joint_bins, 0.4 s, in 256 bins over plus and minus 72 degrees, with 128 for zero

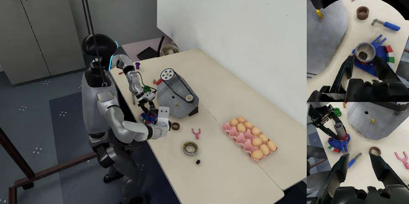R joints -15 -97 36 -14 66 -6 33, 246 -164 77, 39 72 -58, 87 -49 -1, 47. L joints -80 46 -90 -23 -87 26 32, 241 -23 26, 37 -57 -73, -86 -51 -4, 42. Camera -68 -805 863, 28 68 -67, 93 -38 0

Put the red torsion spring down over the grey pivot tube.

128 128 128 128 128 128 128 151 128 127 128 129 127 128 129 0
